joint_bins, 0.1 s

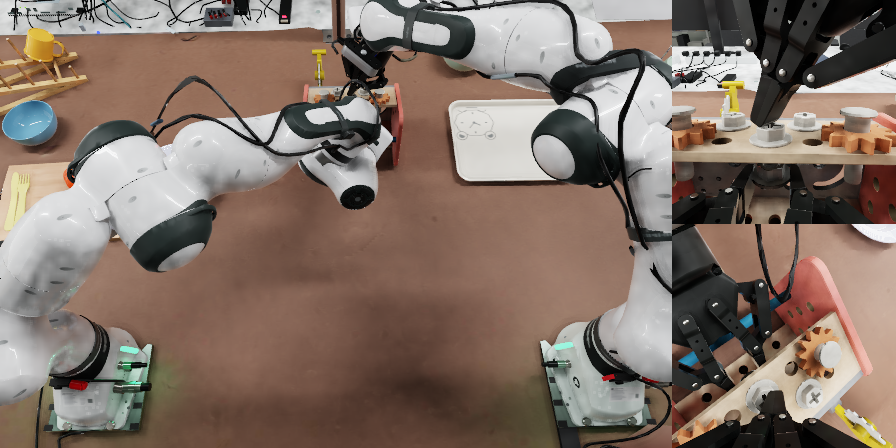R joints 35 41 -3 -76 27 124 -126, 606 -29 172, -6 38 -92, 57 77 28, 0. L joints -70 47 19 -92 90 139 -135, 581 -30 116, 92 0 -39, -1 -100 -1, 32. Camera -188 -2 1049, 44 2 -90, -1 -100 -2

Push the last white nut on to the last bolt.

128 128 128 128 128 128 128 1 128 127 128 127 129 128 127 134
